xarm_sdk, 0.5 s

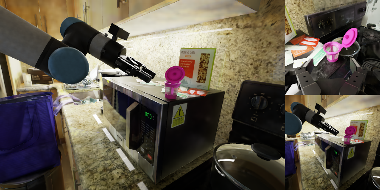R 649 -187 347, 46 -76 -45, -85 -52 0, 75. Camera 325 -457 403, 71 65 -27, 69 -73 5
arm.set_servo_cartesian([649.2, -187.4, 346.6, -179.7, -63.0, -59.0])
arm.set_gripper_position(751)

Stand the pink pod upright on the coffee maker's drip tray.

arm.set_servo_cartesian([661.4, -208.8, 333.0, -179.8, -62.9, -59.0])
arm.set_gripper_position(753)
